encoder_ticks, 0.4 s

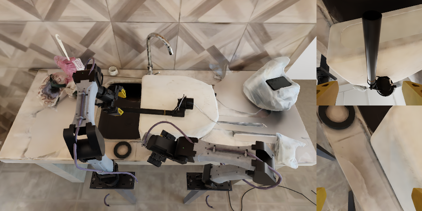R joints 76 64 47 -43 19 3, 118 21 155, 42 38 -82, 86 -44 24, 93. L joints 8 91 91 -87 32 -74, 293 185 240, 13 -51 -85, 98 -9 20, 70. Camera -184 8 979, 54 1 -84, 1 -100 0
2908,2779,2588,1554,2262,2088,93,2144,3081,3079,1062,2412,1209,70

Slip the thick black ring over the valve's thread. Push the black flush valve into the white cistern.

2991,2823,2464,1738,2347,2243,94,2125,3107,3057,1091,2411,1193,71
